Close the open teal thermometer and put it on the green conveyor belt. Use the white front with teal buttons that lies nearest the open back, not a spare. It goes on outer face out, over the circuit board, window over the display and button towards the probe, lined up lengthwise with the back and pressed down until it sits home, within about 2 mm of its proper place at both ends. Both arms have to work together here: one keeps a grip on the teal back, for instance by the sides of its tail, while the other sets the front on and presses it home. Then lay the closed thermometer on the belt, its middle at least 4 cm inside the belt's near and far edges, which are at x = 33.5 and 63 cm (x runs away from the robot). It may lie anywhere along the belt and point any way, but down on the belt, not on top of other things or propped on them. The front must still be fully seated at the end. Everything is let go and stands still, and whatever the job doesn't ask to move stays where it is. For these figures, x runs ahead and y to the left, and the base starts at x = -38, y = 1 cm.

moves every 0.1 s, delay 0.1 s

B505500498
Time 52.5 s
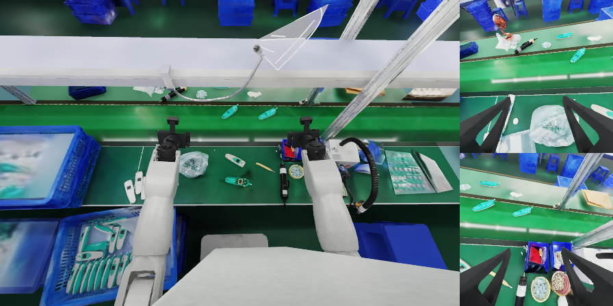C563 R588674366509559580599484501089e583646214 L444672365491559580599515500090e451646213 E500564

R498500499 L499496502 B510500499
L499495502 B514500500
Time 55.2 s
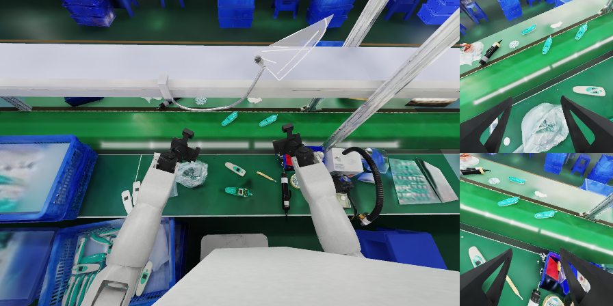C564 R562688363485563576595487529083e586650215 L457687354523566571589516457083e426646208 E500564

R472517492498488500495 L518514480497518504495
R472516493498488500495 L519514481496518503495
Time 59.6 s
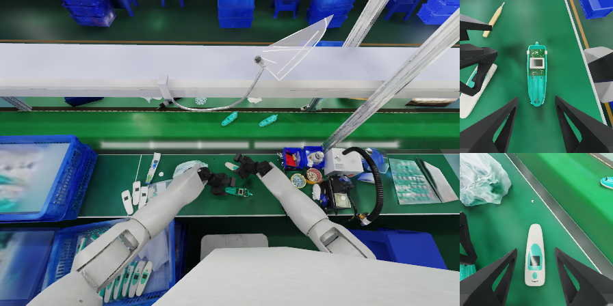C564 R510734345440571537552498586066e582649236 L499734312556582491484500401063e419641235 E500564

R500505500 L500505500
R500506501 L500505500
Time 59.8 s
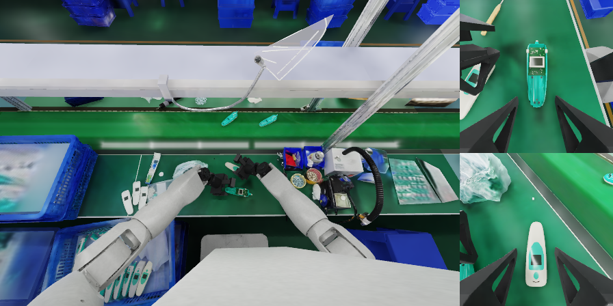C564 R510736344440571537552498586066e581649236 L499736312556582491484500401063e420642235 E500564

R500507501 L500507500
R499507500 L501507500
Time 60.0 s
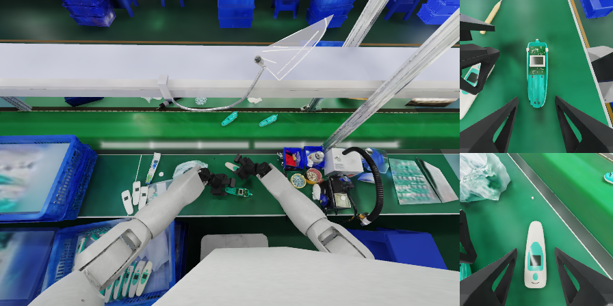C564 R510737345440571537552498586066e581649236 L499737312556582491484501401063e420642236 E500564

R499507500 L501507500
R499504500 L501504500
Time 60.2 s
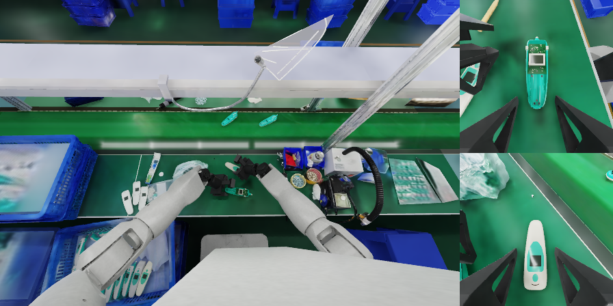C564 R510739345440571537552498586066e580649237 L499738312556582491484500401063e421642236 E500564

hold
hold
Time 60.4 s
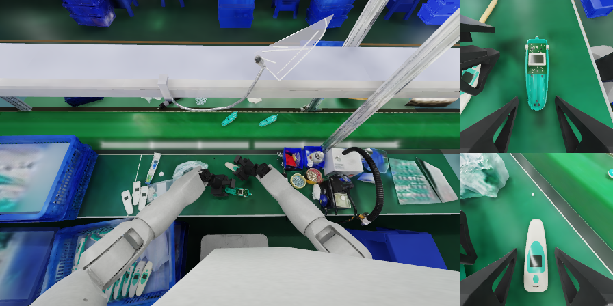C564 R510739344440571537552498586066e580649237 L500739312556582491484500401063e422642236 E500564

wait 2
R500503500500501501495 L499503500499500500495
R500506500500501501495 L500505500499500500495
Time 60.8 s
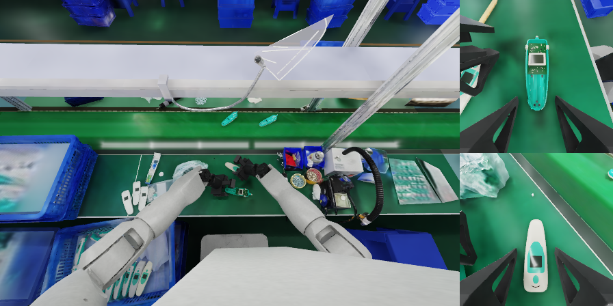C564 R510739345440571537552498586065e580649237 L499739312556582491484500401062e422642236 E500564

R500505499499500500495 L501504500500500500495
R500502500499500500495 L502501500500500499495
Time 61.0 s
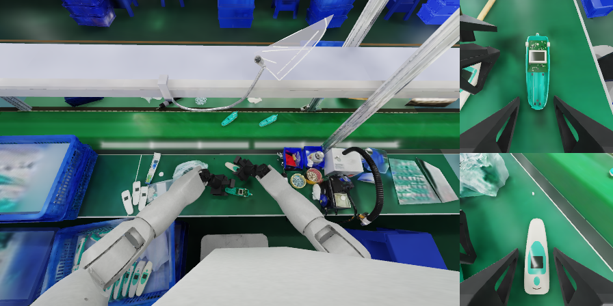C564 R510741344440571537552498586061e579649237 L499740312556582491484500401058e422642237 E500564

R501499502500500500495 L501500499500500500495
R501500501500500500495 L500500500500500500495
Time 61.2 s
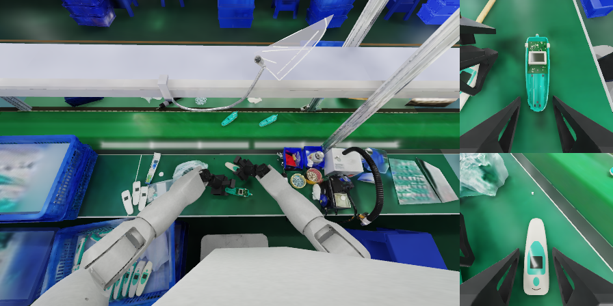C564 R510741345440571538552498586057e579649238 L500740312557582491483500401054e422642237 E500564

R500501499500500500495 L500500500500500500495
R501501499500501500495 L500500500500500500495
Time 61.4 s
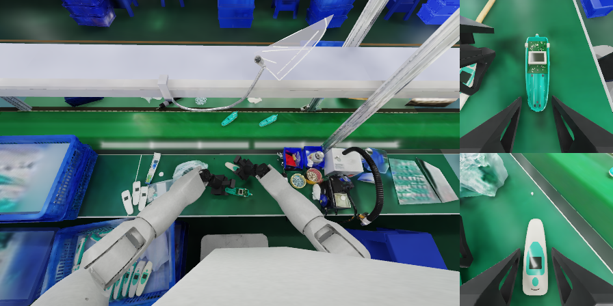C564 R510741345440571538552498585054e579649238 L500740312557582491483500401051e423642237 E500564

R501500499500500500495 L500499500500500500495
R500500499500500500495 L500500499500500500495
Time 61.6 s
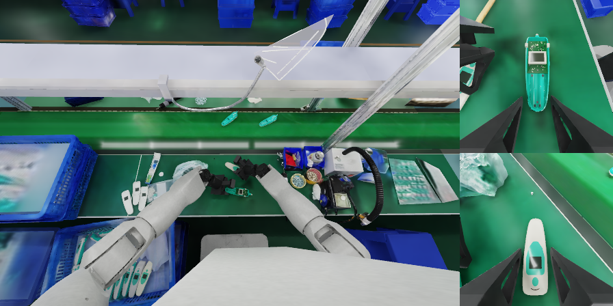C564 R510741345440571538552498585050e579649238 L500740312557582491483500401047e423642237 E500564

R500500500500500500495 L499500500500500500495
R500500500500500500495 L500500500500500500495
